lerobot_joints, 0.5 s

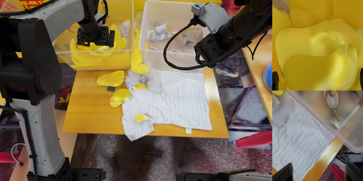R joints 10 89 90 -71 0 -28, 337 -172 220, 34 6 -94, 59 -79 17, 64. L joints -5 130 110 -52 -2 -3, 514 193 61, 31 1 -95, -3 -100 -2, 97. Camera 48 9 551, 45 3 -89, 4 -100 -2
{"right_j1.pos": 10.1, "right_j2.pos": 88.6, "right_j3.pos": 89.7, "right_j4.pos": -70.5, "right_j5.pos": 0.2, "right_j6.pos": -28.2, "right_grip.pos": 65, "left_j1.pos": -5.2, "left_j2.pos": 129.9, "left_j3.pos": 109.7, "left_j4.pos": -51.6, "left_j5.pos": -2.1, "left_j6.pos": -2.9, "left_grip.pos": 99}

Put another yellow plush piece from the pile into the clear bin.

{"right_j1.pos": 10.1, "right_j2.pos": 88.6, "right_j3.pos": 89.7, "right_j4.pos": -70.5, "right_j5.pos": 0.2, "right_j6.pos": -28.2, "right_grip.pos": 66, "left_j1.pos": -6.0, "left_j2.pos": 123.5, "left_j3.pos": 116.0, "left_j4.pos": -65.5, "left_j5.pos": 0.2, "left_j6.pos": 4.2, "left_grip.pos": 100}
